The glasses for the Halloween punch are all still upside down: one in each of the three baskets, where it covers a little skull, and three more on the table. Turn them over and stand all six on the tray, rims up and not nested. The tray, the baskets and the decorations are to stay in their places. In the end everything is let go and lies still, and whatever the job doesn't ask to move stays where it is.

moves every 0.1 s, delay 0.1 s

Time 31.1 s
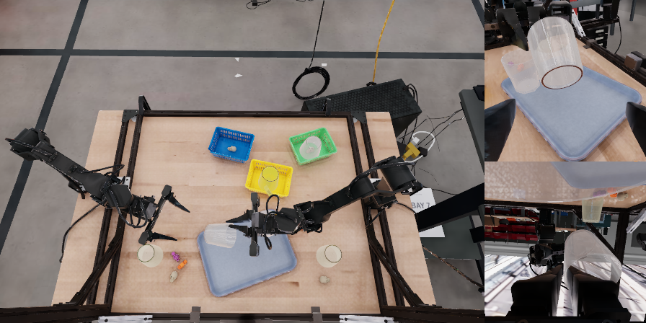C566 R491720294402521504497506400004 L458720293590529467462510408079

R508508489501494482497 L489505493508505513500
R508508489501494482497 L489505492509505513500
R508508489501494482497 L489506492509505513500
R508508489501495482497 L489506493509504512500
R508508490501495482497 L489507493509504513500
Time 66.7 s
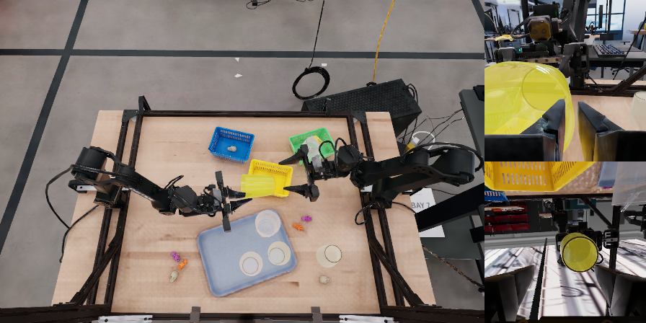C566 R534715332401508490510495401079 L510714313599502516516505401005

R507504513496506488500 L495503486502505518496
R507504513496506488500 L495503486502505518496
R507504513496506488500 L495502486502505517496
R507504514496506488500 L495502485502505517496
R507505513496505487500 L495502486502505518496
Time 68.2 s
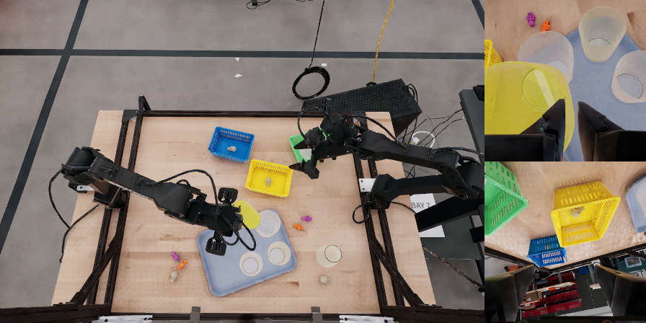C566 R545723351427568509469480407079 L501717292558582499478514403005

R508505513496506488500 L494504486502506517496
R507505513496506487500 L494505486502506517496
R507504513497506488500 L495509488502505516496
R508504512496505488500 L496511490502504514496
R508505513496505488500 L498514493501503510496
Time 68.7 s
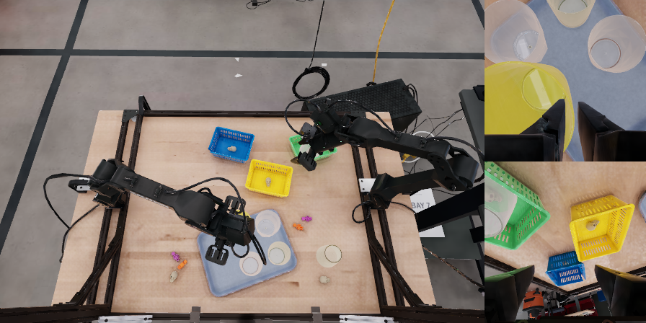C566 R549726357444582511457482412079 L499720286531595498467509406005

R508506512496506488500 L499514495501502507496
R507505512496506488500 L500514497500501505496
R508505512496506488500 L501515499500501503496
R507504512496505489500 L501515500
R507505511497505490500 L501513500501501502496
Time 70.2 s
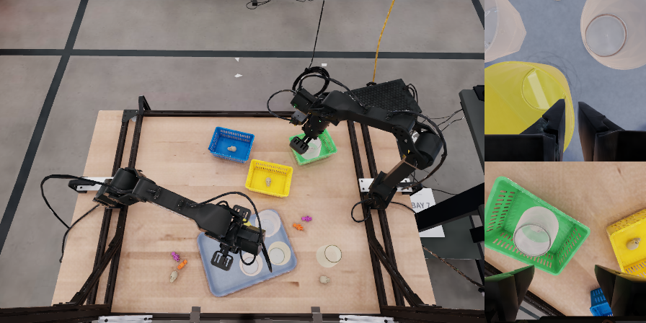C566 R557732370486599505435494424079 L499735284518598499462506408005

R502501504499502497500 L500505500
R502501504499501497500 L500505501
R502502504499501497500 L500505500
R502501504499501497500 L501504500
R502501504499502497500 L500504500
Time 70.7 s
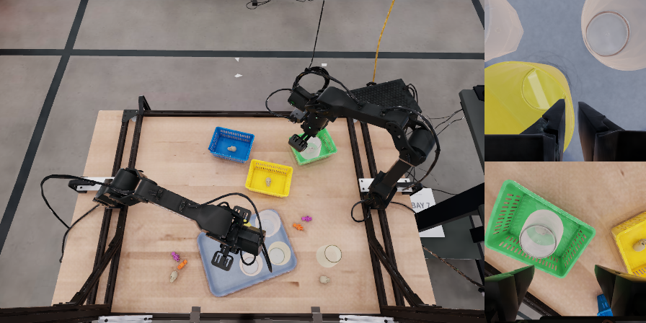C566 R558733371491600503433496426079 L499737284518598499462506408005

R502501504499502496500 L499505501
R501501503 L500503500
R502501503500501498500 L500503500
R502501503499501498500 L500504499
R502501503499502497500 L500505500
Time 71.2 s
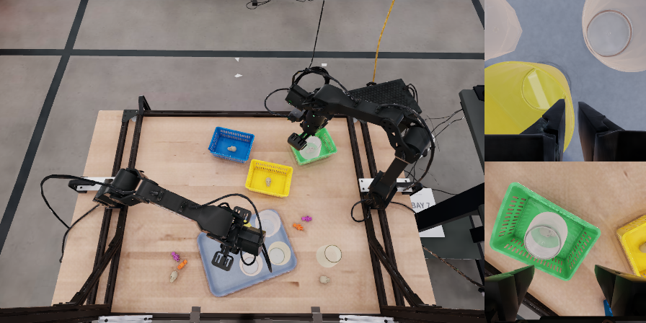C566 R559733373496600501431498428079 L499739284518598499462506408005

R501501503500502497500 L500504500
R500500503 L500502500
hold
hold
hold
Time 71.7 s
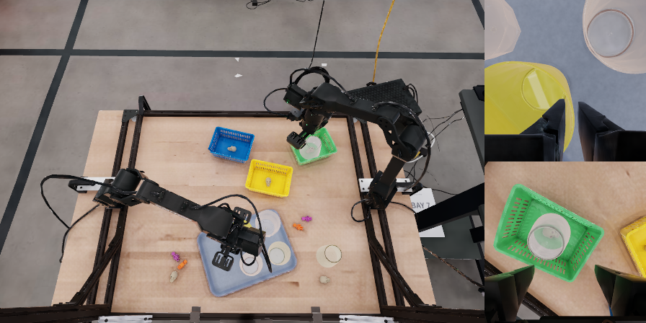C566 R559734374500600501430500429079 L499740284518598499462506408005

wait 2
R503501500 L499501500500500501514
R507503500 L500501500500500501514
R511505499 L500500500500500501512
R512505499
R513506499 L500497499
R512506499 L500496500500500499500
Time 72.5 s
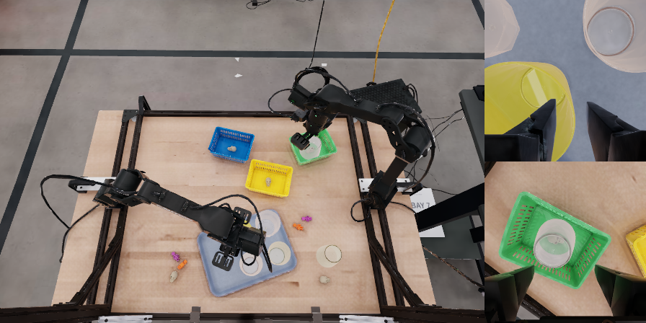C566 R564736374500600501429500429079 L499740284517599499462505408018

R511507499 L500493500500499498500
R510508500 L499491500
R507511500 L500490500499499498500
R503512499 L500491500
R501512499 L499491501500499498500
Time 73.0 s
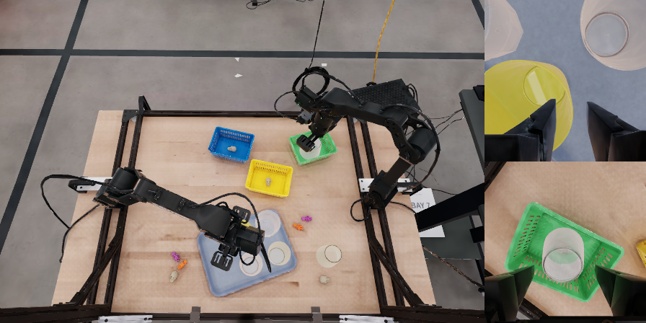C566 R568740374500600501429500429079 L499737284520598498462506407018

R501513500 L499491500
R501512500 L500490501500499497500
R500511500 L500491501499499496500
R500506499499499500460 L500492503499498495500
R500503499499499500460 L501492503499498494500
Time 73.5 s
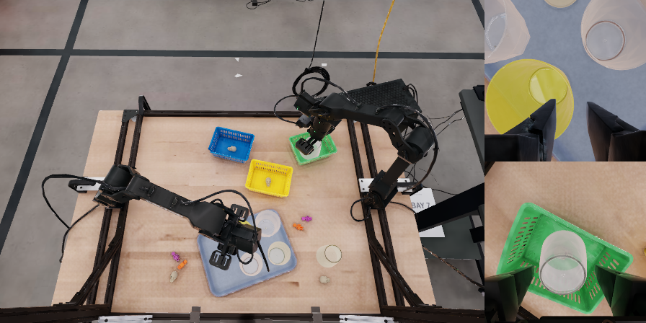C566 R568745374500600501429500429073 L499732284525597498464507407018

R501501499500500500460 L501492505499497492500
R500501500500500500460 L501492505498497490500
R500500500500500500460 L501494506498497489500
R500501499499500500460 L502494506498496489500
R500496500 L502495507498496489500
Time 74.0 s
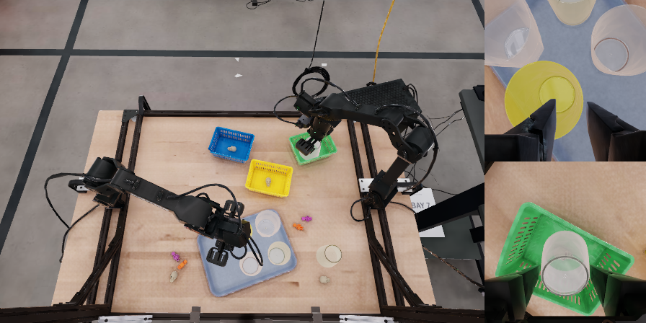C566 R569745374500600501430500429064 L499729286540592497470510405018

R500491500 L502495507498496488500
R500487499 L501494507498496488500
R500485500 L501494507498496489500
R500484500 L501494506498496489500
R500484501 L502495507498497489500
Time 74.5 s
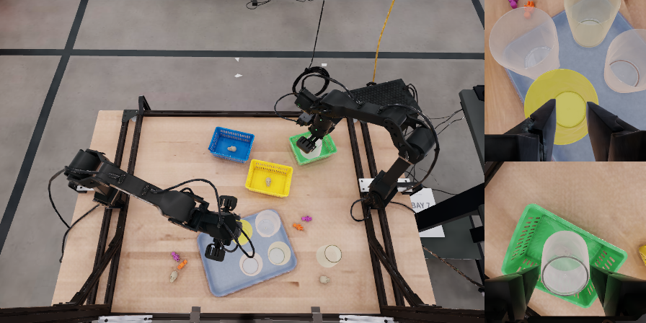C566 R569741373500600500430500429064 L500726290558581497478512403018

R500484501 L502495507498496489500
R500485500 L501495506498496488500
R500485500 L501495507498496488505
R500484500 L501495507498497489505
R497485497502499502490 L502494507498497489500
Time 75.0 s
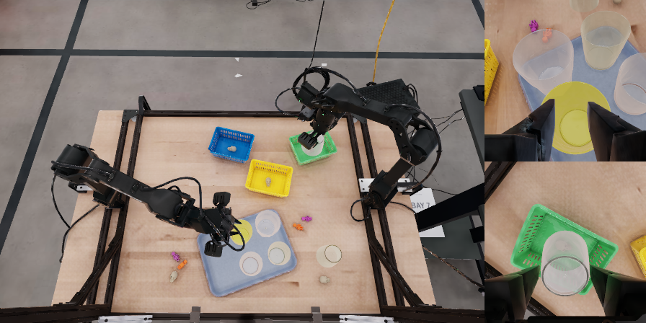C566 R569734373500600500430500429064 L501724293573568499486512402021

R496487495502498504490 L501495507498496489500
R494490493502498506490 L501494507498496488500
R493491492503498507490 L501494507498496488500
R491493490503497507490 L501494506498496489500
R491494490503496508490 L501494507498496489500
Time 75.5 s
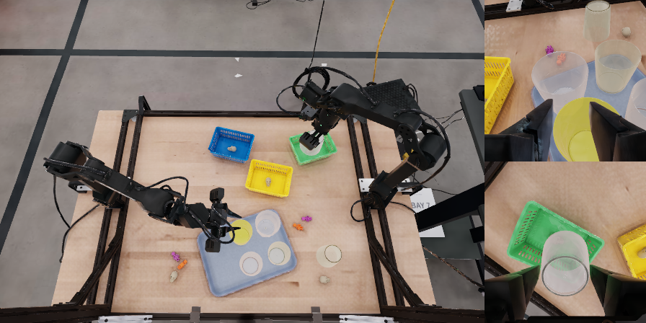C566 R566728370492600504432497426064 L501721296586552502495511401022

R491495490503497508490 L501495507498496489500
R490496490503497508490 L501495507498497489500
R490496490503496508490 L501494507498496488500
R490496489504496509490 L501495507498496488500
R490497489504497509490 L501494507498496489500
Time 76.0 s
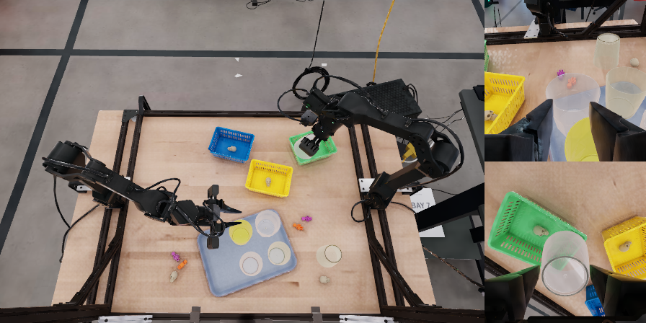C566 R561726365478597508438492422064 L502718300594533506504508400022

R490497489503497509490 L501495506498497489500
R491497489503497508490 L501495507499497489505
R490498489503496508490 L501495507499496489505
R490497489503496509490 L500496506498496490500
R490497489503497509490 L501497506498497490500
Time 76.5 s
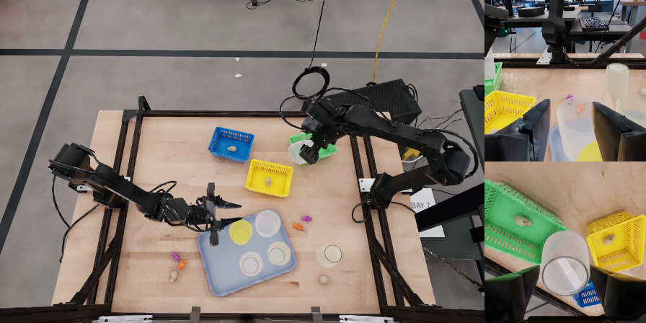C566 R556725360463592511444488418064 L502716303598514511511504401026

R491497490503497509490 L501497505499498492500
R490497489503497508490 L501498504499498495500
R491497489504497508490 L501499503499498496500
R490497489504496509490 L500500502500498497500
R491497490503497509490
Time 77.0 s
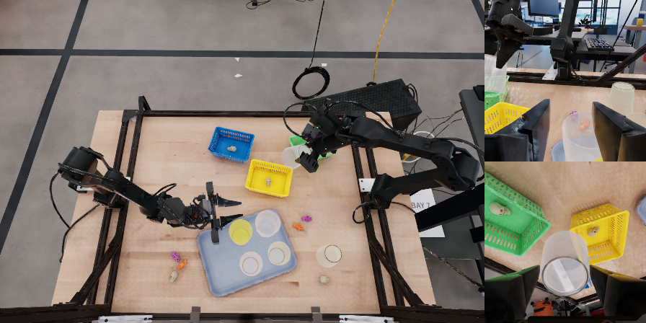C566 R551724354449585514451485414064 L502714305599503514514500401027

R491497489503497508490
R491497488503497508490
R490497489503497508490
R490496490504496509490
R491496489504496509490
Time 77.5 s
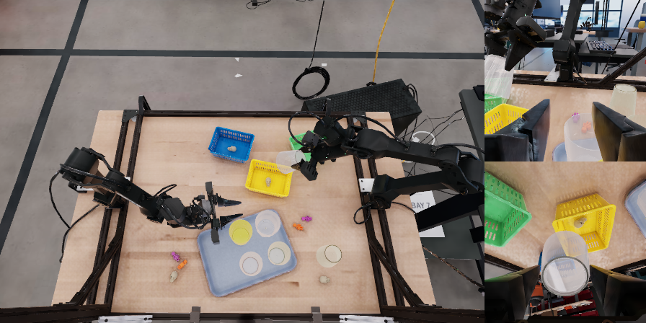C566 R547723348437576514459483410064 L502714305599502515515501401027

R491497489503496509490
R490497489503497508490
R491497489503497508490
R491496488503497509490
R491496489504497509490
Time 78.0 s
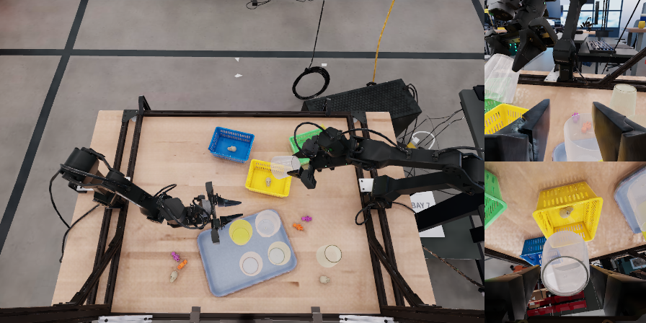C566 R542721343426566514467483407064 L502714305599502515515501401027

R490496489504496509490
R491496490503496509490
R491496490503497508490
R490496488503497508490
R490496488503497509490
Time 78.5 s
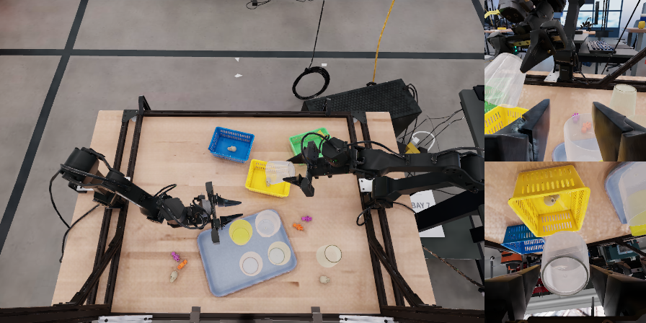C566 R537720337416553512476484404064 L502714305599502515515501401027

R491497489503496509490
R491497490503497508490
R491497489504497508490
R491496489504497509490
R491497488503496509490
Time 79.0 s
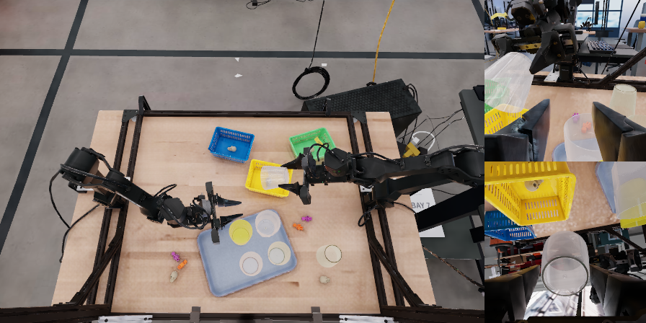C566 R532719331409540510483486403064 L502714305599502515515501401027

R491497489503496508490
R491497489503497508490
R491496490504497509490
R490496489504497509490
R491497489503497508490
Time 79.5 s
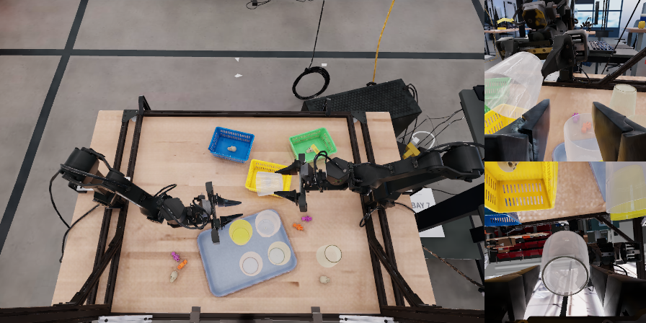C566 R528717326403525506491489401064 L502714305599502515515501401027

R495499493502498504490
R496498495502498504490
R495498493502498505490
R494497493502498506490
R495498494502498505490
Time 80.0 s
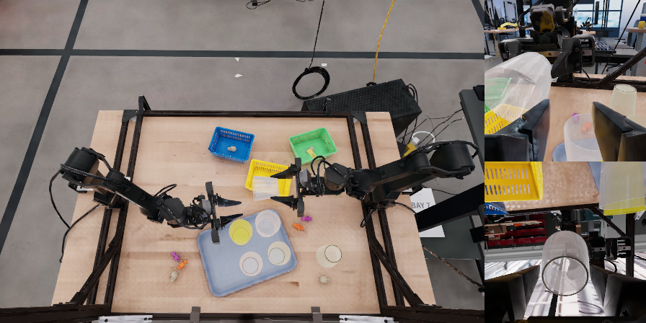C566 R525716321401516503496492400064 L502714305599502515515501401027

R495498494502498505490
R496498494502498505490
R496497495502499504490
R496498496502499503490
R496498496501499504490
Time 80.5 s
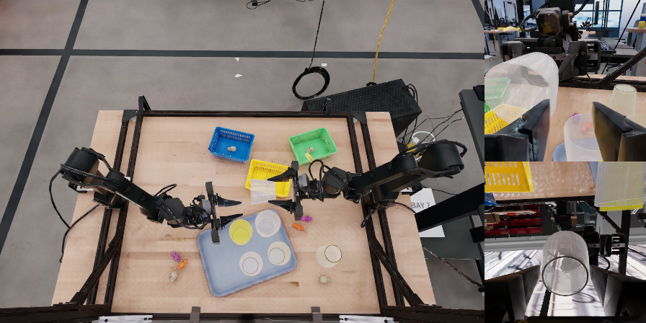C566 R522716319400508500499495400064 L502714305599502515515501401027

R497498496501499504490
R497499496501499503490
R497499497501499502490
R498498497501499503490
R498498496501498503490
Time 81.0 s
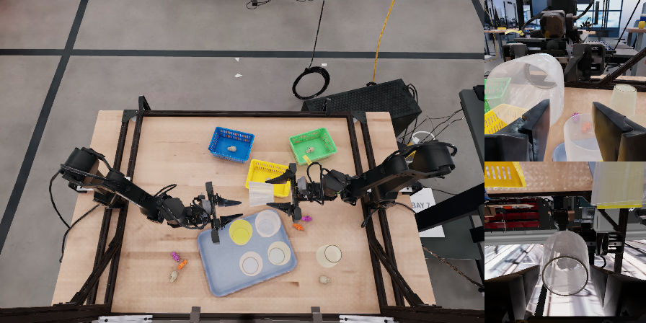C566 R521716317400503499501497400064 L502714305599502515515501401027

R497498496501499503490
R497499496501499503490
R497498497
R498498498501499502490
R497498497501499503490
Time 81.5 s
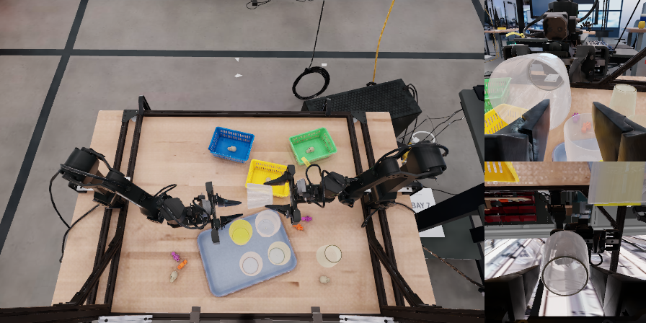C566 R520715315400499497503498400064 L502714305599502515515501401027

R497498496501499503490
R498497497
hold
hold
hold
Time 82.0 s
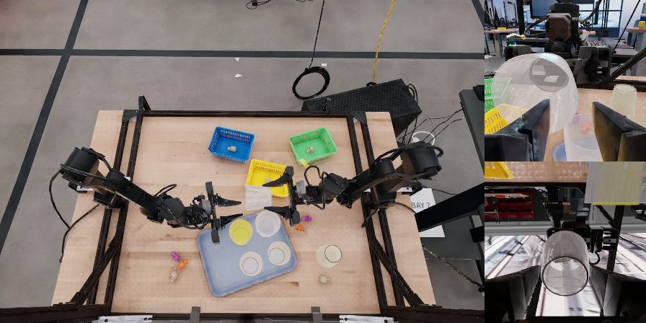C566 R519715314400497495505499400064 L502714305599502515515501401027

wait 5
L504500501499501499500
L508500500
L512500500
L513500500
L513500501
L513499501
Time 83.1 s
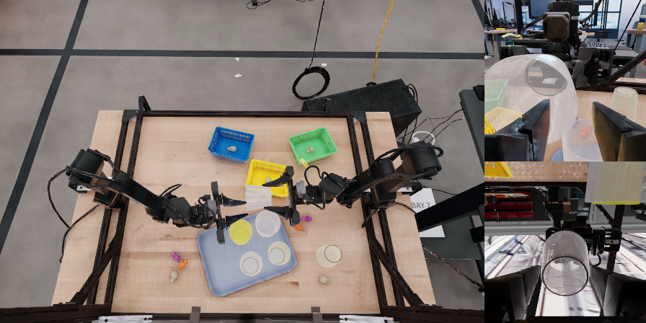C566 R519715314400496495505500400064 L507715305599502515515500401027

L511499500
L510500500
L506499500500500500473
L503500500500500500473
L501500500500499500485
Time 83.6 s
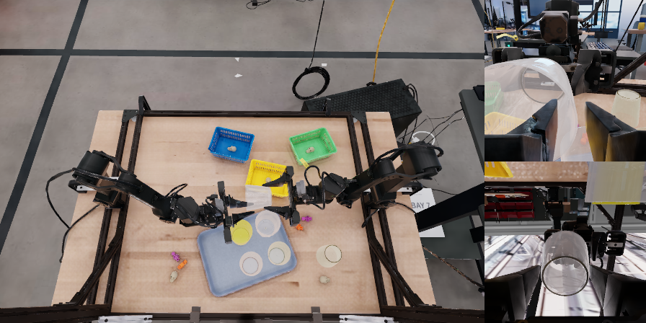C566 R519715314400496496504500400064 L511714305599502515515500401011

hold
hold
hold
R500501500500500500517
R500501500500500500517
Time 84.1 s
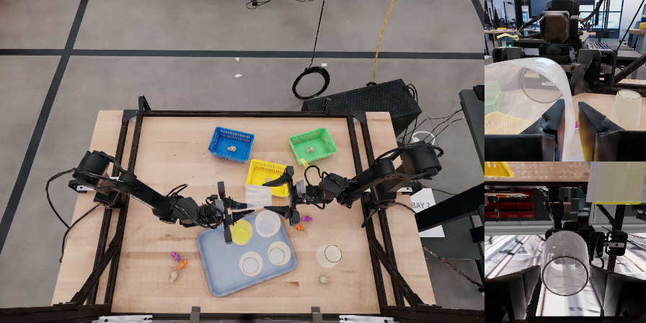C566 R519715314400496496504500400064 L511715305599502515515500401005

R500500500500500500515
hold
hold
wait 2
R503500500 L495500500
R507501500 L490500500
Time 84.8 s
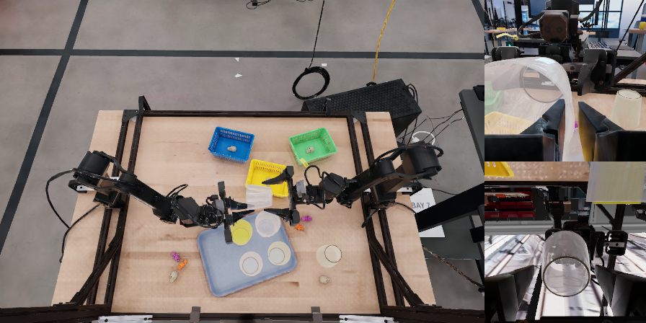C566 R519715314400496496504500400079 L511715305599502515515500401005

R511501501 L487500499
R512501501 L486500500
R512502499501499498500 L487501496501502505496
R511502498502499497500 L488502494503503509496
R510503497503498494500 L490501492503504512496
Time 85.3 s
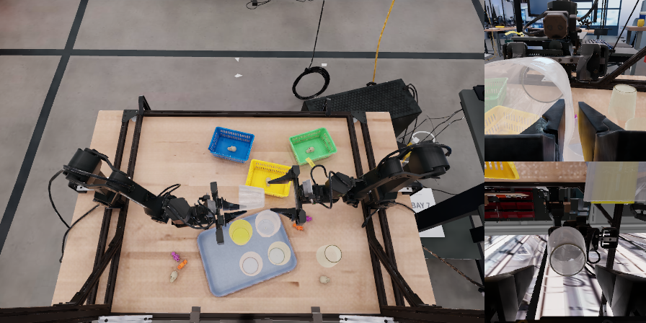C566 R524715314400497495505500400079 L505715304599506514514502401005

R510503496504497492500 L489502490503504513496
R510505495504496489500 L490501490504504514496
R510505494504496489500 L490502490504505514496
R510505495505496489500 L489502490504505514496
R510504495505496490500 L489503490504504514496
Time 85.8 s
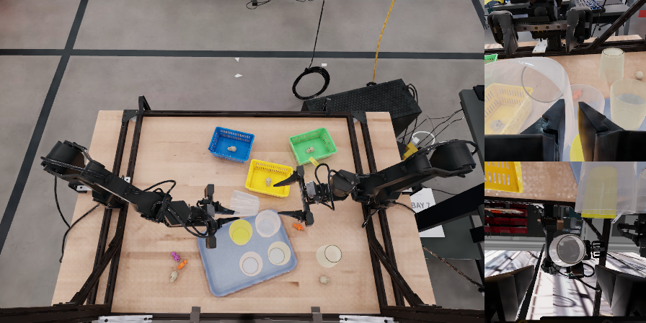C566 R529716312401514490511506401079 L500716299596529508505511401005

R511505494505496489500 L489502489503504514496
R511504494505496489500 L489502490503504514496
R510504494505496489500 L489502490503505514496
R510504494505495489500 L489502490504505514496
R510504494505495489500 L489502490504505514496
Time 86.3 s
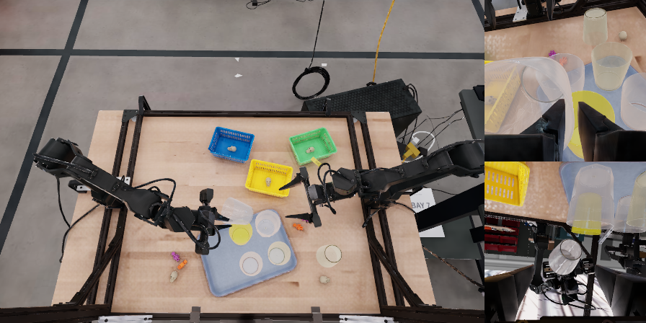C566 R534718309407533485519511403079 L494717294586551503494516402005

R511504494504496489500 L489502490504505514496
R511504494504496489500 L489503490504504515496
R511505494505496489500 L489503490504504515496
R511504494505496490500 L489502490503504514496
R510504495505496490500 L489503490503505514496
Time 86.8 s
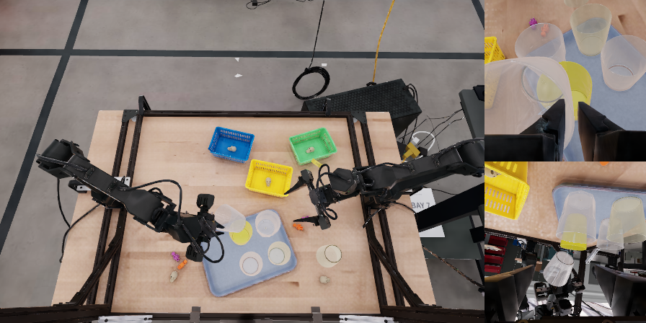C566 R539720306416551482529514405079 L489718289571571501481520404005

R510504495505496489500 L488503490504505514496
R511504495505496489500 L488503491504505514496
R511504495505496489500 L488502491504504514496
R510505495505496490500 L488503490504504515496
R511505495505496490500 L489502490504504514496
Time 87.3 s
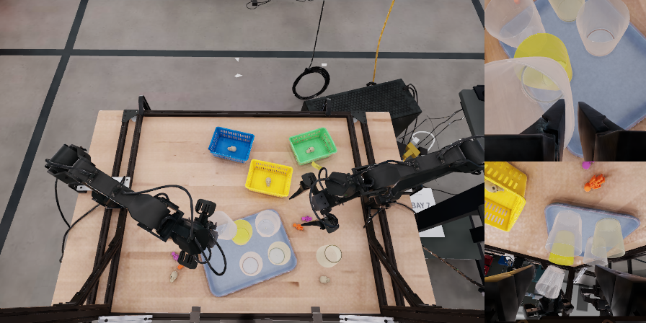C566 R544722304428567481539516409079 L483719284551586501469520407005

R511504494504496490500 L489502490503505514496
R511505495505496489500 L489504491503505514496
R511505495505496489500 L488506491504504515496
R511505495505496489500 L490509492504504514496
R511505495504496489500 L492510493503504512496
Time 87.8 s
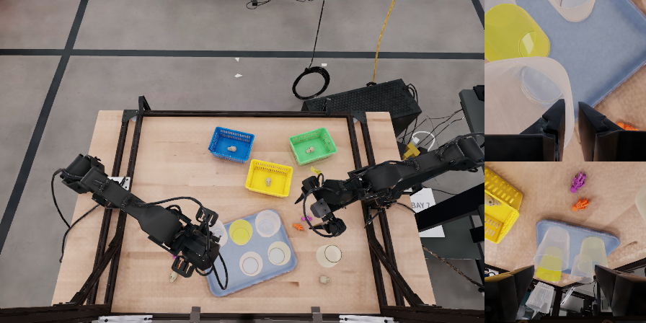C566 R550724301443580483548515413079 L477721279528596504458516411005

R510504495504496490500 L494512495503503510496
R510504495505496490500 L496513495503503508496
R511504495505496490500 L498515497502502506496
R511504496505496490500 L499515499501502505496
R511504496505496490500 L500515499501501503496
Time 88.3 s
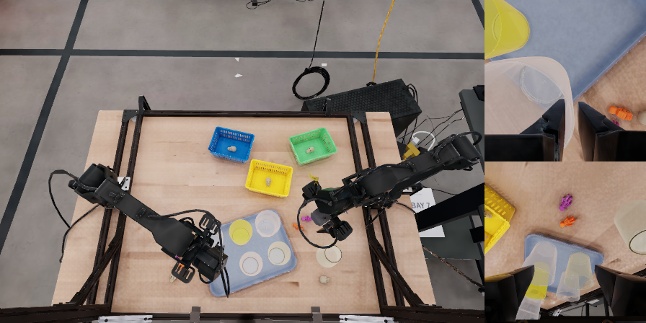C566 R555727299460590486556512418079 L475727277514599507452513413005

R511504495504496490500 L501515499500501502496
R506503497502498494500 L501510500
R506503498503498494500 L500509500500500502496
R507503497503497493500 L500509500501500502496
R507503497503497494500 L500510501
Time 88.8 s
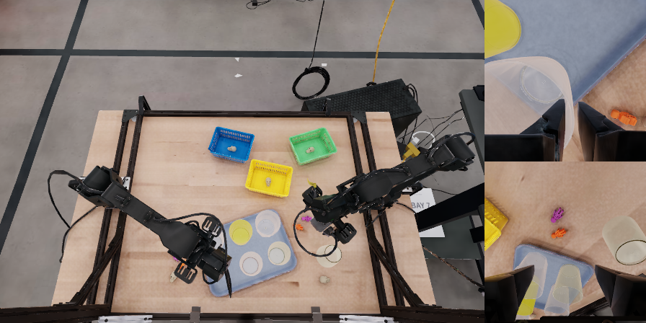C566 R559728297473596490562509422079 L475733277511599507450512414005

R506503497503498494500 L500509500501501502496
R507504498503498494500 L501509500
R507503497502498494500 L501509500
R504502498502498496500 L500506500
R504501498502499497500 L500505500500500501496
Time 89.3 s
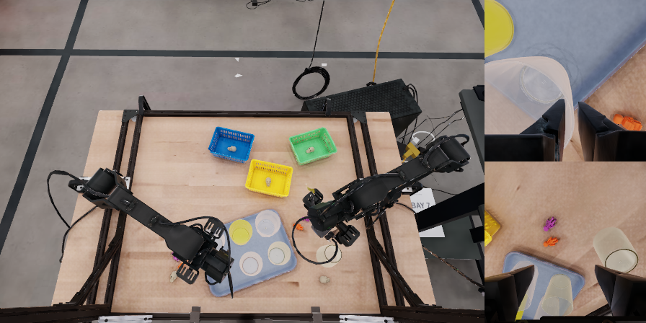C566 R562730295483598493566506425079 L476737277509599508449511415005

R505502498502499496500 L501506500
R505502498502498495500 L501507501500500502496
R504501499502498496500 L500506501
R503501499502499497500 L500505500
R502501499 L500503500
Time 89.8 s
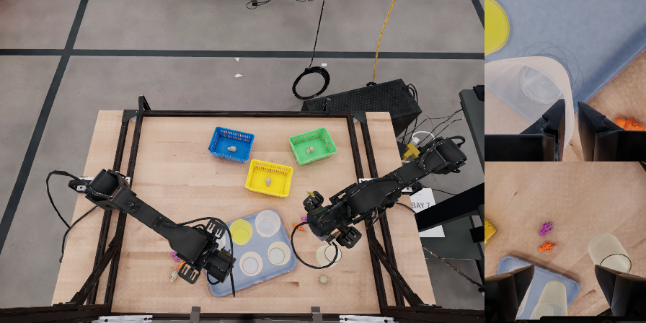C566 R564730295489599496568504427079 L476740277507599508449510415005

R502501499500499498500 L500503501
R503502498501499497500 L500505500501501501496
R504502498502499497500 L500505500
R504501498501499497500 L500505500
R503501499501499497500 L500505500
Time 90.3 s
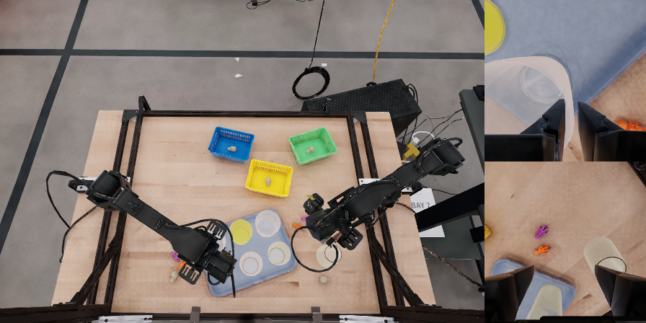C566 R566731294494600497569502428079 L476742277506599508448510415005

R502501499 L500504500
R502502499501499498500 L500504500
R503502499501499498500 L500504500
R503501499501499497500 L500505501
R503501499 L500504501
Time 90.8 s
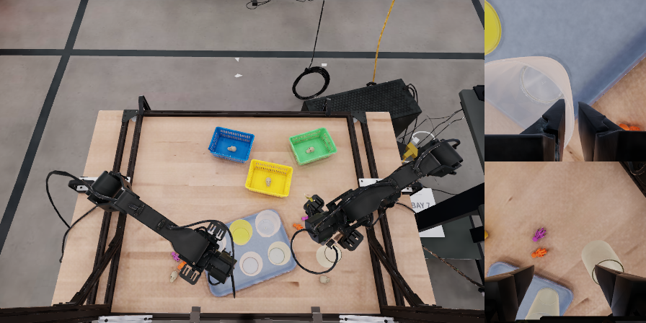C566 R567732293497600499570501429079 L476744277506599508448511415005

L500503500
L499503501
L500503501
L499502501
L500502501
hold
R501501496 L499501501500500501514
R503502492 L499501501500500501514
R504504488 L500501500500500500511
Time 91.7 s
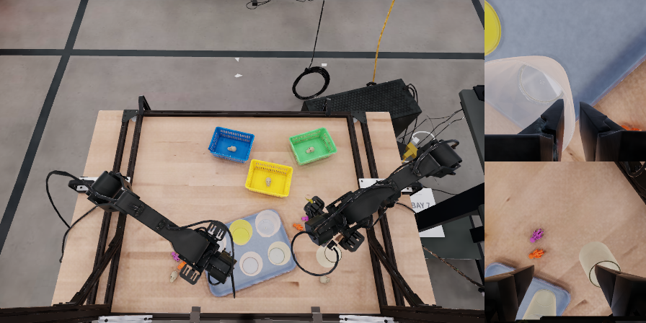C566 R568732292499600499571500429079 L476744277506599509448511415011

R504504487
R504504487 L500497500
R503504487 L500495500
R503504487 L501492499499500498500
R504504486 L500491499499500497500
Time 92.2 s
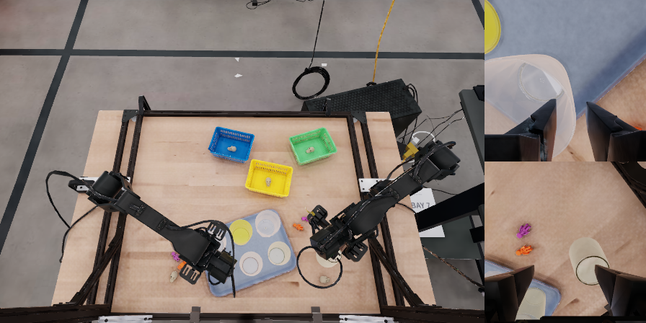C566 R570734286499600499571500429079 L476744277506599509448511415017

R504504486 L500490499499499497500
R504504486 L500490499
R504505487 L500490500499499498500
R504505487 L500490500
R503506487 L500490499499500497500
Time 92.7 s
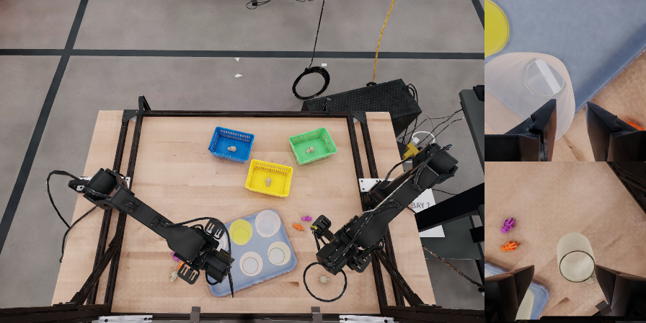C566 R572737279499600500571500429079 L476739277510599507449511415017

R503507488 L501491499499500496500
R502510492 L502491499498499495500
R501512496 L502491499498499495500
R500514498 L503491499497499494500
R500515499 L504491499497499493500
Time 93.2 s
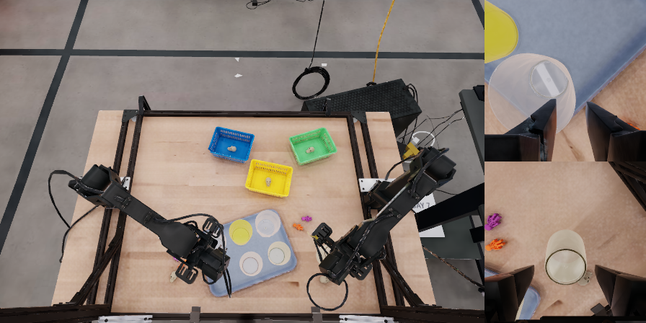C566 R573741275499600499571500429079 L476735276516599505451512414017

R500514500 L505492499497498491500
R500512500 L505492499496498490500
R500507500500500500460 L506491498495498489500
R500502500500500500460 L507492499496498489500
R500500500500500500460 L507492500496497489505
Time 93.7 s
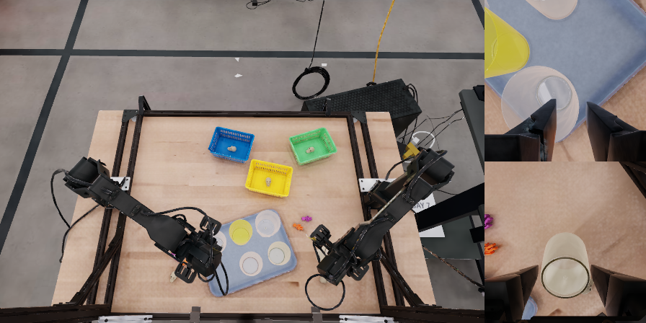C566 R573747275499600499571500429065 L479732276532595499455514412017

R499500499500500500460 L507493499496497489505
R500500500500500500460 L507492499495498489500
R500500500500500500460 L507492499495498489500
R500495500 L507492499496498489500
R500491500 L506492499496498489500
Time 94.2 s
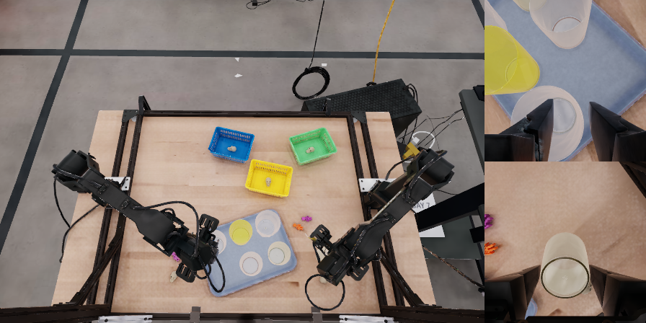C566 R573747275499600499571500429062 L482729276549587494462516409022

R499486499 L507492499496498489500
R499484500 L507492500496497489500
R500484500 L507493500496498490500
R500484500 L507492499496498490500
R497486499499501502490 L507493499496498490500
